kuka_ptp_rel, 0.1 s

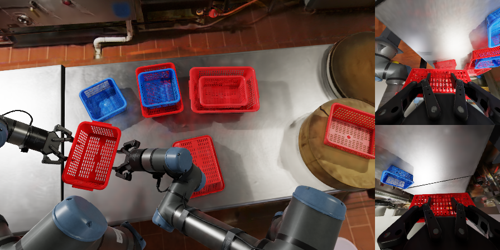R joints -30 -103 -115 -3 104 167, 390 236 244, 15 75 -64, -98 20 1, 56. L joints -45 -100 -94 -121 66 -23, 422 382 246, -16 -75 -64, 98 -21 0, 56. Camera 161 25 1255, 34 -5 -94, -2 -100 4

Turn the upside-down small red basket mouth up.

R: PTP_REL {A1 -0.53, A2 -0.61, A3 0.45, A4 0.37, A5 1.22, A6 -1.28}
R: GRIP(56.4)
L: PTP_REL {A1 0.59, A2 0.38, A3 -1.02, A4 0.41, A5 -0.55, A6 -0.25}
L: GRIP(55.6)
